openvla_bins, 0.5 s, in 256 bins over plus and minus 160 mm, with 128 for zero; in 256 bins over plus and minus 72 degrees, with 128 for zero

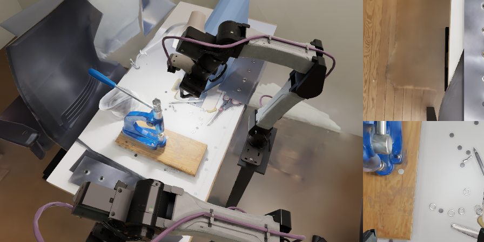R 17 -107 899, -40 38 83, 32 -79 52, 63. L -162 222 638, -45 34 82, 37 -77 52, 90. Camera 977, 0 -55 -83

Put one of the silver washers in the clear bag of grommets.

144 172 225 130 135 100 95 128 128 128 128 128 128 255
